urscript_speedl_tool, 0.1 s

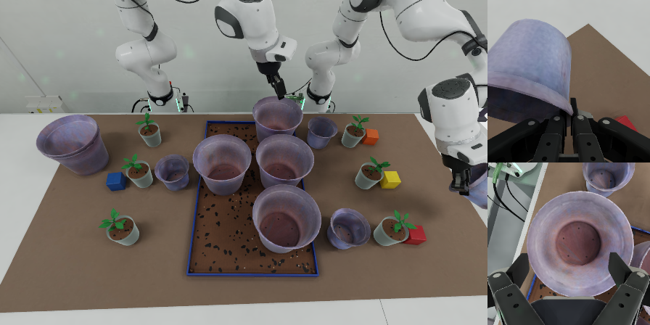R 127 538 705, 31 93 17, 33 6 -94, 88. L 665 608 344, 51 78 -36, -60 2 -80, 6. Camera 802, 2 81 58, 100 -2 0

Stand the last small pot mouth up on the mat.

speedl(in_tool([0.000, 0.000, 0.000, 0.00, 0.00, 0.00]), a=5) # right
rq_move(0) # right
speedl(in_tool([0.016, 0.035, -0.193, 0.03, -0.43, 0.01]), a=5) # left
rq_move(254) # left
